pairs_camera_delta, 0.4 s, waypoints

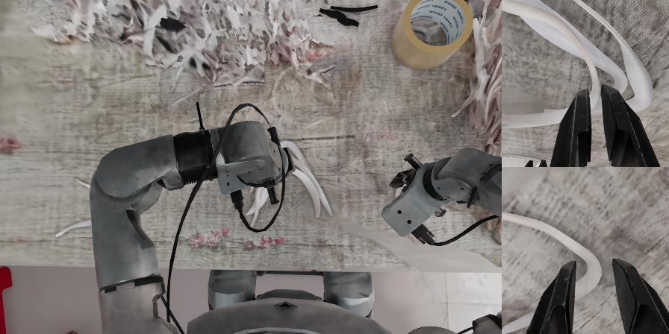R 256 40 666, -13 18 98, -70 -71 3, 27. L 54 4 681, 27 8 96, -27 -95 16, 7. Camera 704, -9 -13 -99

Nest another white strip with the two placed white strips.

R: position x=+4 y=-1 z=+6 rotation rx=+0.8 ry=+0.5 rz=-0.4 grip=-27 | L: position x=+0 y=-2 z=+5 rotation rx=+0.3 ry=-0.3 rz=-0.3 grip=+12
